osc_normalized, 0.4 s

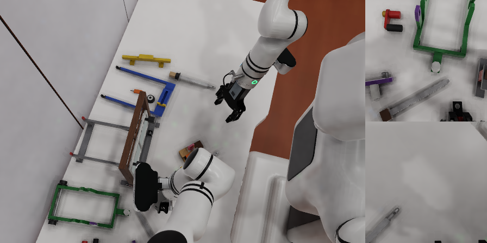R 229 -146 63, 21 22 -95, -71 70 0, 53. L 337 131 15, 33 11 -94, 31 -95 0, 13. Camera 227 260 949, 11 -36 -93, -96 -29 0

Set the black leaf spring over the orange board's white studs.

[0.000, 0.000, 0.000, 0.000, 0.000, 0.000, -0.70, -0.013, -0.007, 0.061, 0.000, 0.000, -0.027, 1.00]
